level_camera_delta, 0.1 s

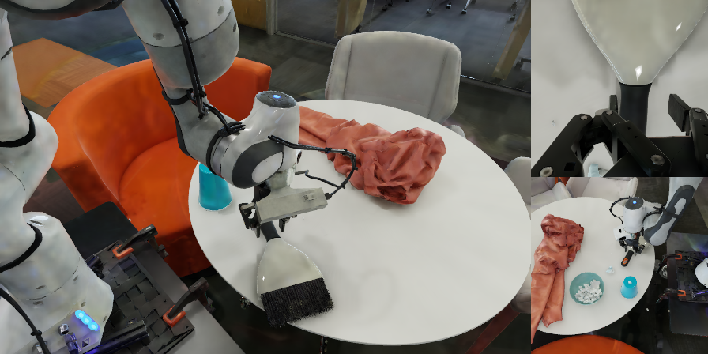R 6 655 542, -3 100 -1, -95 -3 -32, 56. Camera 701, 0 67 74, 100 1 0

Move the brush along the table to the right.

R503515506501500497499
